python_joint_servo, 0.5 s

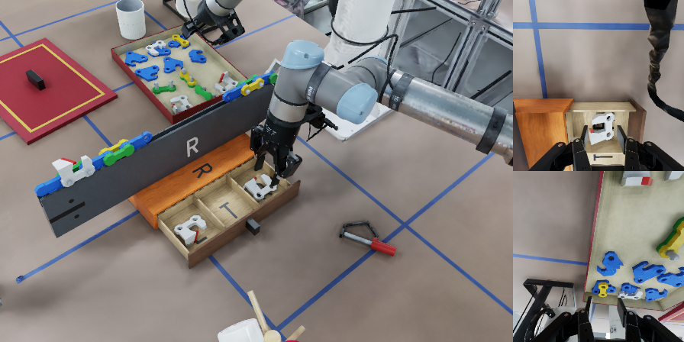R joints 8 -85 127 -125 88 -13, 204 -416 76, 7 -61 -79, 99 10 0, 48. L joints -22 -122 -101 -94 -93 105, 385 114 50, 21 0 -98, 0 100 0, 55. Camera 936 621 904, -47 -46 -75, -75 66 7
right.servo_j([0.134, -1.479, 2.212, -2.176, 1.535, -0.220])
right.gripper.move(0.048)
left.servo_j([-0.384, -2.134, -1.755, -1.643, -1.625, 1.834])
left.gripper.move(0.055)

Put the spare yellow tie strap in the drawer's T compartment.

left.servo_j([-0.414, -2.149, -1.891, -1.491, -1.647, 1.855])
